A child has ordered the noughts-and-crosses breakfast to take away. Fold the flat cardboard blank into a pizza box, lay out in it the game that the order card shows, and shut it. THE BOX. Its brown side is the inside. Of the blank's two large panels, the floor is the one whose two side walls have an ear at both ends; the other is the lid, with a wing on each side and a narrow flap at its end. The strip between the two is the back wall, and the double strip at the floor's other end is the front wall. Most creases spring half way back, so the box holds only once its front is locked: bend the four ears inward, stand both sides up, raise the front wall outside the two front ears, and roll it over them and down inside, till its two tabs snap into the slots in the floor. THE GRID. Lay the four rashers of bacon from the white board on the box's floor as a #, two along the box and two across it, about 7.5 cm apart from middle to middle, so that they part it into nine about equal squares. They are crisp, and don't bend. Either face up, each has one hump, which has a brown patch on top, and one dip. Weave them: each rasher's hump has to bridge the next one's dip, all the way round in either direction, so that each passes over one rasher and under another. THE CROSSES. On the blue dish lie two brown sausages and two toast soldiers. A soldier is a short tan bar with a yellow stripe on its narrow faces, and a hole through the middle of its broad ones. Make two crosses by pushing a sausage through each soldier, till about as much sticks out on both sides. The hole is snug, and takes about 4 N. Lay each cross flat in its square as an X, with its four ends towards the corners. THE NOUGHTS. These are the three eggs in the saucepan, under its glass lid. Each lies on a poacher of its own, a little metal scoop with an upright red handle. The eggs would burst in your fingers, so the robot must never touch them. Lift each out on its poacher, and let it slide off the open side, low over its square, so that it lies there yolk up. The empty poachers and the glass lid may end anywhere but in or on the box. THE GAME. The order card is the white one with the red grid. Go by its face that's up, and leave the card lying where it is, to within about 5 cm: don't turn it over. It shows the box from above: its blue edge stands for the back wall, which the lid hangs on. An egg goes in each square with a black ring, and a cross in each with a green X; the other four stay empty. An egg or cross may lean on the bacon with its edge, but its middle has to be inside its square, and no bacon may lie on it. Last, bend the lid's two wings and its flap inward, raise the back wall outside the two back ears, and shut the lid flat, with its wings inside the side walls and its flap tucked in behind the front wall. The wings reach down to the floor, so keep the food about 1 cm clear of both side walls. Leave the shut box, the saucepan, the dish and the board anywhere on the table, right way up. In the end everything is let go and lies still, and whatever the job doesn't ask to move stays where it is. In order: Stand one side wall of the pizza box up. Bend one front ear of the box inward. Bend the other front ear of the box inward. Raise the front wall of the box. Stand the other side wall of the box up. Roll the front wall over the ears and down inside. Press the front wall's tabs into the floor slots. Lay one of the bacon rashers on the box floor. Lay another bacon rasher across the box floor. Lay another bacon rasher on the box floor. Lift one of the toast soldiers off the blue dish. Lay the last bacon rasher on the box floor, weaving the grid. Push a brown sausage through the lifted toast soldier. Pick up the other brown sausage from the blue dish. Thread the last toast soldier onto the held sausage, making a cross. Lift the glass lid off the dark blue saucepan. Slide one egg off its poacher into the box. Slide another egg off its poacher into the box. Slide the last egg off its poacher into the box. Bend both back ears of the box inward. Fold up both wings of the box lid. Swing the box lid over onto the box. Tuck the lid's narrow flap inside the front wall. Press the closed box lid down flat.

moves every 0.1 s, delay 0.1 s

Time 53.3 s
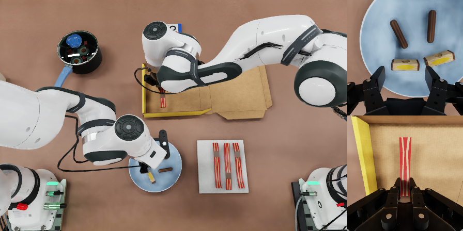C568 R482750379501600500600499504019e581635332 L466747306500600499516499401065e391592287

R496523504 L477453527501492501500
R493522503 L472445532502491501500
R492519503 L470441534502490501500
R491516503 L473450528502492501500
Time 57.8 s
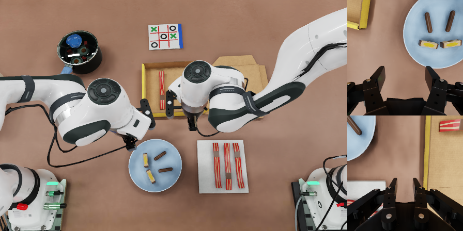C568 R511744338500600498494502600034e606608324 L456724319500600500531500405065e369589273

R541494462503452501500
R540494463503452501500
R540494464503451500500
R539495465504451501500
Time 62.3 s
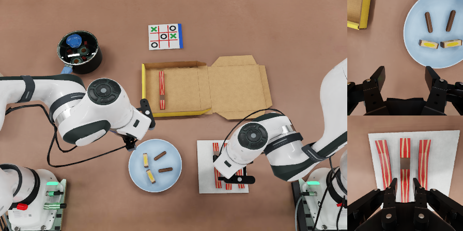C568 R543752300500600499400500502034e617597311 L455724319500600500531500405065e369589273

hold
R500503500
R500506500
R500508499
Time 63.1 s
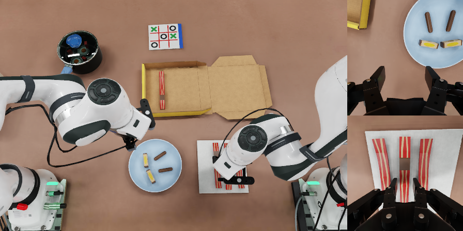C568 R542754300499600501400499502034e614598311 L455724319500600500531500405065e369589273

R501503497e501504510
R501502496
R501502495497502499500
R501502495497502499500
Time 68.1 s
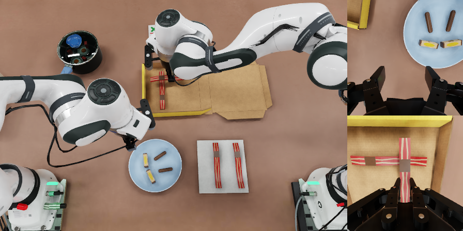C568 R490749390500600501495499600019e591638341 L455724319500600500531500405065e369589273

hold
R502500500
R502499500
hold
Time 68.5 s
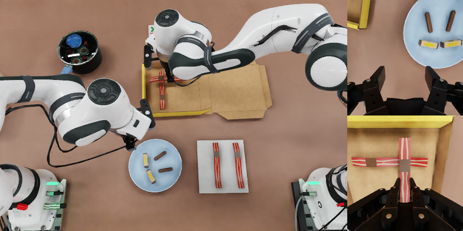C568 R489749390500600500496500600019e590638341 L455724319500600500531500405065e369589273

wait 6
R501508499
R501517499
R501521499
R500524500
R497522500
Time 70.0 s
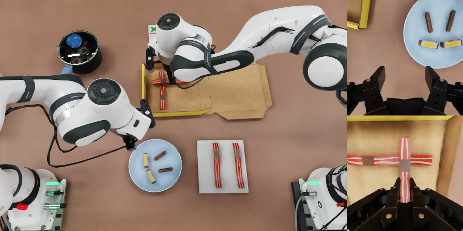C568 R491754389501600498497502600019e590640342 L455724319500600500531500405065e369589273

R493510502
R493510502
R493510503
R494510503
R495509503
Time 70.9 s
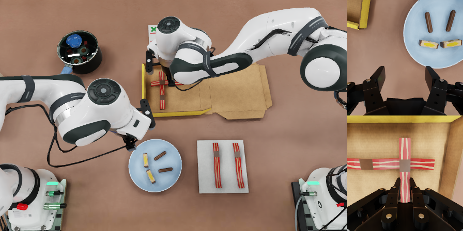C568 R490757389500600499496501600019e589641342 L455724319500600500531500405065e369589273

R499500502501500500515
R500500501500500500515
R500500500500500500515
R500500500500501500507
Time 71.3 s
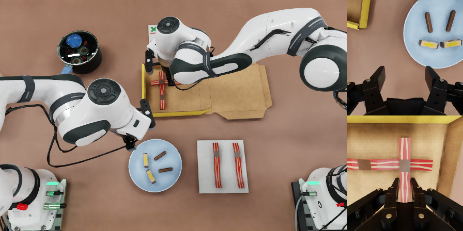C568 R490757390500600500495500600034e589641342 L455724319500600500531500405065e369589273

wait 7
R500494499
R500488499
R501478499
R502469499
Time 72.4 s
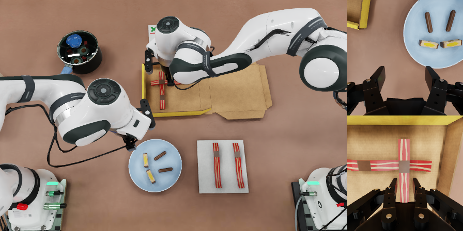C568 R489756390499600500495500600034e589641342 L455724319500600500531500405065e369589273

R511463488499494498500
R518459476499488498500
R531467454499477498510
R544477435499469498510
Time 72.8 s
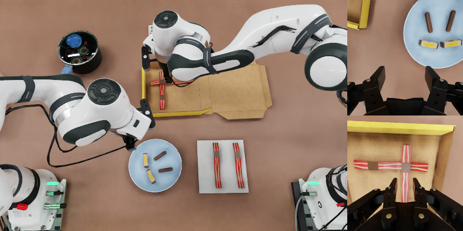C568 R487748388498600501490499599034e591637341 L455724319500600500531500405065e369589273

R555487423500464498509
R561493419501461498500
R565497418502460498500
R566498419503459498500
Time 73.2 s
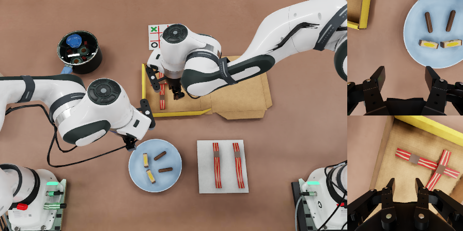C568 R496744364497600498452501588044e600623337 L455724319500600500531500405065e369589273

R565498421503460498500e533447461 L504509495500502500500
R564498423503460498500e529450457 L508518490500504500500
R564498426504460497500 L515534481500507500500
R564499427504460497500 L521548474499509501500
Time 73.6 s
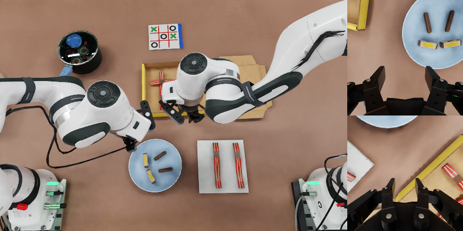C568 R507743338497600497421500561044e608612330 L456726317501600502528501404065e372589274

R564500429504461498500 L526558470498510501500
R563501430504461498500 L528563468497511502500
R562504435505463498500 L526557473497509502500
R560508440505464498500 L524549477496507502500
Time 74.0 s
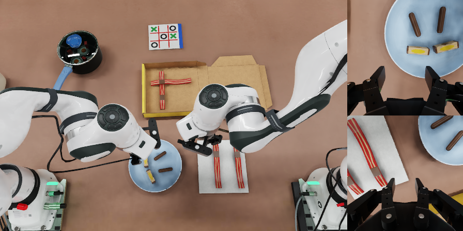C568 R518742316497600496405498530044e613605322 L460738310501600503519503402065e380590280

R551515457505473498500 L521532486496504501500
R542521473505480497500 L517519492497502501500
R531518491504488498500 L514509497
R521513500504493498500 L511505499
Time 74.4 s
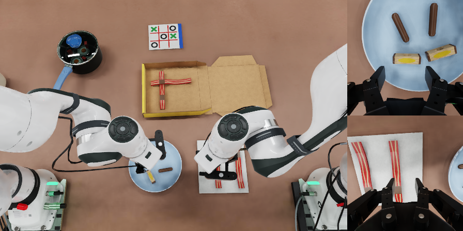C568 R529745299498600497400498503044e616600316 L464747305500600501514501401065e390592287

R515508506503496498500 L510504499
R513507508503498498500 L508504499
R512506508503498498500 L507505498
R512506507503498498500 L505506498
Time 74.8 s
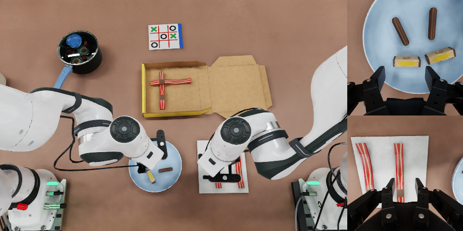C568 R530745299498600497400498501044e616600315 L465747306501600502514501401065e391592288

R511505506503498499500 L503505499
R508504504503499499500 L501503500
R505502502
R502501501 L498499502
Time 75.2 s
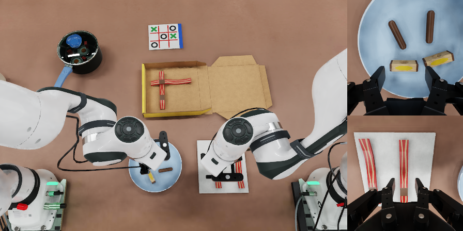C568 R532747300499600499400499499044e616599313 L467749305500600500514500401065e393593289

L498498502
L498498502
R500500498 L498498501
R500500497 L498498501
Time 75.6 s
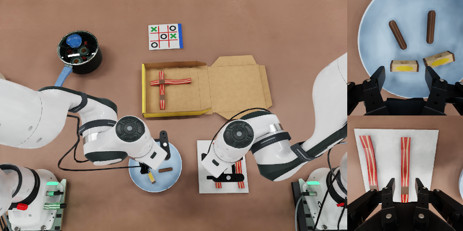C568 R533747301500600501400500498044e615598311 L466749305500600500514500401065e394594290

R500500497 L498498501
R499500497 L498498501
R499500497 L498498500
R499500497 L498498500
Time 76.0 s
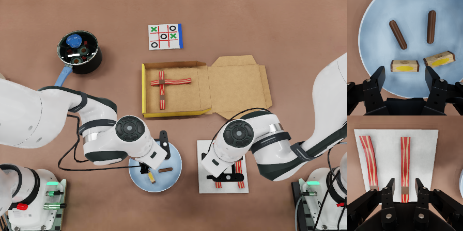C568 R533747301500600501400500499044e615598311 L466749305500600500514500401065e394594290

R499500497 L498498500
R499500498 L498498501
R499500498 L498498501
R499500498 L498498501
R499500498 L498498501
R499500498 L498498500
R499500498 L498499500
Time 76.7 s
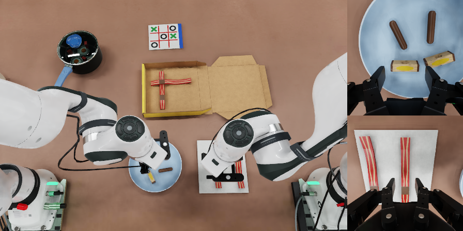C568 R533747301500600501400500499044e615598311 L466748305500600500514500401065e393593290

R499500498 L498499500
hold
hold
hold
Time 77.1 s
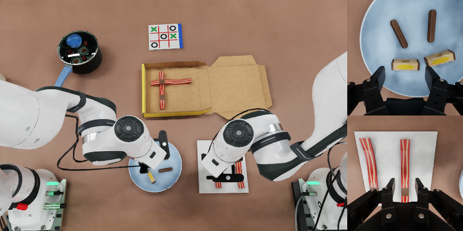C568 R533747300500600499400500499044e615598312 L466748305500600500514500401065e393593289

hold
R500499502
R500499502
R500508502
R500518501
R500521500
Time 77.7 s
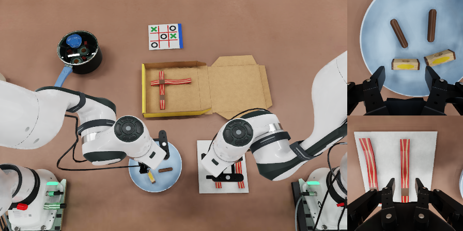C568 R533749301500600499400500500044e614599312 L466748305500600500514500401065e393593289

R498519498
R497514498
R496510499
R495507500
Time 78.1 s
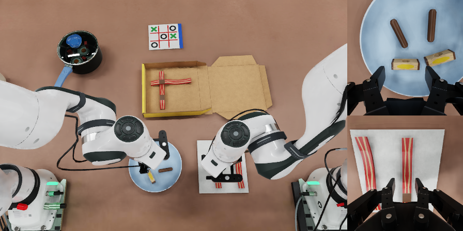C568 R534753300501600498400501499044e610601314 L466748305500600500514500401065e393593289

R495505500
R496503500
R496501500
R496501500502500502500
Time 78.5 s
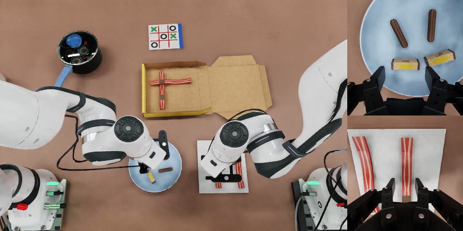C568 R534755300502600498400502499044e609602316 L466748305500600500514500401065e393593289

R496500501502500502500
R496500501502500502500
R497500500
hold
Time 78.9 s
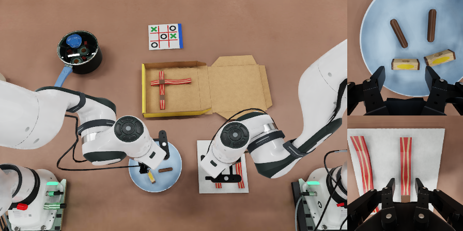C568 R533755301501600499400501499044e609602316 L466748305500600500514500401065e393593289

hold
hold
hold
R500500500500500500460
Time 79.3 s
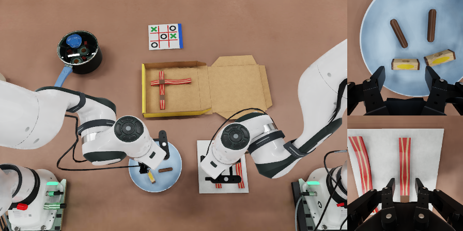C568 R533755300500600499400500499044e609602316 L466748305500600500514500401065e393593289

R500500500500500500460
R500500500500500500460
R500500500500500500475
R500500500500500500481
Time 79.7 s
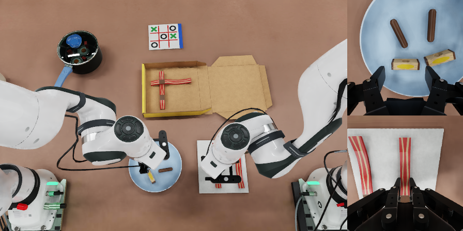C568 R533755300500600499400500499019e609602316 L466748305500600500514500401065e393593289

R500500500500500500481
R500500500500500500481
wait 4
R500495500
R500489500
R500479500
R502470502
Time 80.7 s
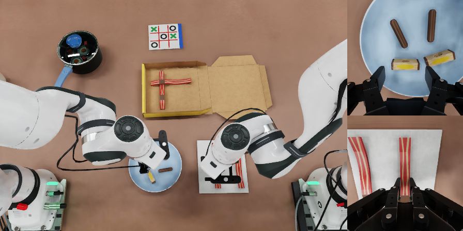C568 R532754300499600499400499499019e610602316 L466748305500600500514500401065e393593289

R502465516
R502464531502499498490
R494473555503498497490
R486481572502498497490
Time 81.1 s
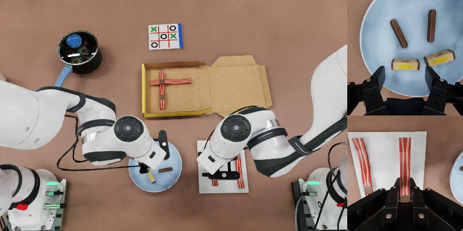C568 R528743305497600499400497500019e617600316 L466748305500600500514500401065e393593289

R478488580501498497490
R473491580499497497490
R469494575497497497490
R466496571496496497490
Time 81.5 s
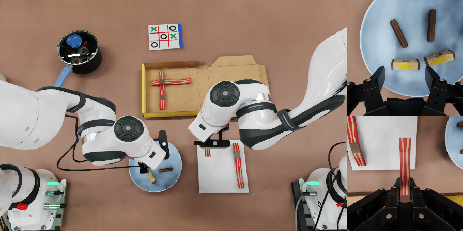C568 R521739333498600504400498501019e617603321 L466748305500600500514500401065e393593289

R463497571495496498490
R462498573496495498490
R461499576496495499490
R461500577497495499490
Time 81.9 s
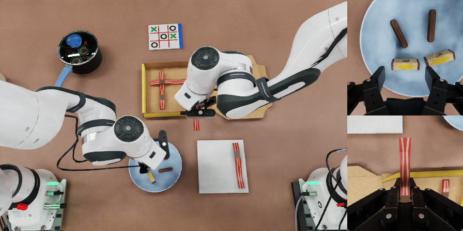C568 R513738353499600502400499500019e614611331 L466748305500600500514500401065e393593289

R462509573497495500490
R463517569497495500490
R472526546497496500490
R480532526497496500490
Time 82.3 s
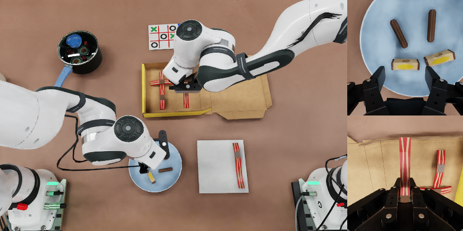C568 R504742376500600502400500499019e607624341 L466748305500600500514500401065e393593289

R487521510497496500490
R492507503498496500490
R494493503499496500490
R496485504500496500490
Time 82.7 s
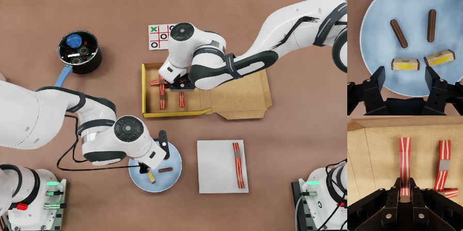C568 R500753380500600499400500499019e603634346 L466748305500600500514500401065e393593289

R497484504501496500490
R498485502500496500490
R500487501500497500490
R501490499
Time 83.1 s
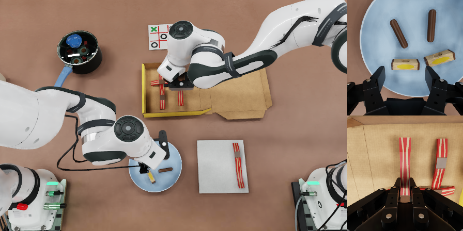C568 R499751381500600500400500497019e602634345 L466748305500600500514500401065e393593289

R503493498
R503496498
R503498497
R503500497
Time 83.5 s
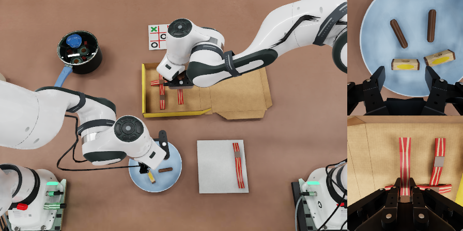C568 R499749381500600501400500495019e602633345 L466748305500600500514500401065e393593289

R503500496
R503500496
R503500497
R501500498
hold
